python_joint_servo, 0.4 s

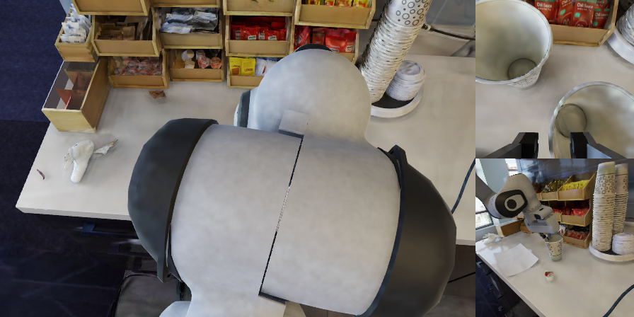R joints -6 1 -6 -145 -9 162 40, 500 -112 115, 26 -11 -96, 0 -99 12, 25. Camera -6 4 804, 49 5 -87, 9 -100 0
arm.servo_j([-0.112, 0.022, -0.113, -2.533, -0.162, 2.827, 0.690])
arm.gripper.move(0.025)

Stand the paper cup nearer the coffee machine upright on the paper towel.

arm.servo_j([-0.113, 0.067, -0.114, -2.520, -0.160, 2.859, 0.691])
arm.gripper.move(0.026)
